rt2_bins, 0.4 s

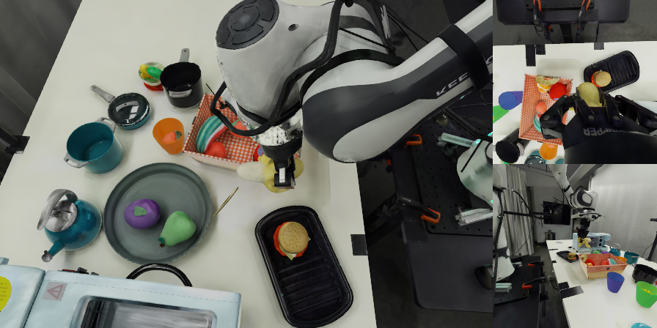R 483 82 194, -24 -1 -97, 1 100 -1, 44. Camera 551 354 739, 3 -46 -89, -100 -6 0

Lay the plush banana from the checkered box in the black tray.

0 110 161 129 125 140 118 246
